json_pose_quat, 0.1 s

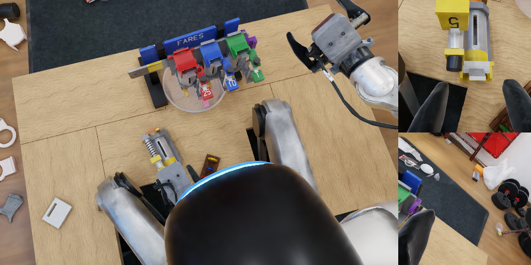R 330 -271 469, 96 5 -27, 20 -82 53, 85. L 188 60 237, 72 7 -69, 10 -99 1, 56. Camera 118 34 942, 21 -9 -97, -38 -92 0
{"right": {"position": [0.330, -0.271, 0.469], "rotation": [0.159, 0.757, 0.253, 0.581], "gripper": 0.085}, "left": {"position": [0.188, 0.060, 0.237], "rotation": [0.017, -0.918, -0.048, -0.393], "gripper": 0.056}}

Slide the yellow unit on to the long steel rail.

{"left": {"position": [0.194, 0.061, 0.230], "rotation": [0.017, -0.917, -0.048, -0.395], "gripper": 0.057}}
